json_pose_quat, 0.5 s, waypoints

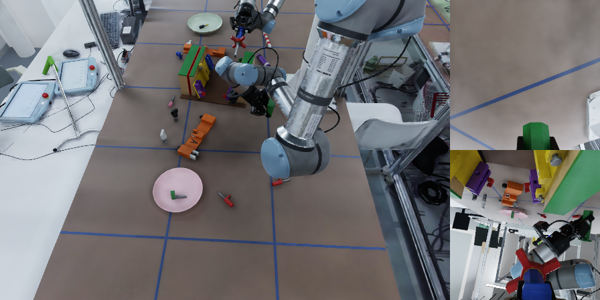R 356 -88 276, 16 97 -20, -98 14 -12, 26. L 217 235 98, -66 9 -74, -33 -93 18, 31. Camera 377 1112 1026, 3 -58 -82, -100 -4 0
{"right": {"position": [0.356, -0.088, 0.276], "rotation": [0.507, -0.536, 0.559, 0.379], "gripper": 0.026}, "left": {"position": [0.217, 0.235, 0.098], "rotation": [0.026, 0.914, -0.191, -0.358], "gripper": 0.031}}

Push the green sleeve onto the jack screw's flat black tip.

{"right": {"rotation": [0.507, -0.536, 0.558, 0.379], "gripper": 0.000}, "left": {"position": [0.267, 0.191, 0.174], "rotation": [0.232, 0.869, -0.379, -0.217], "gripper": 0.000}}
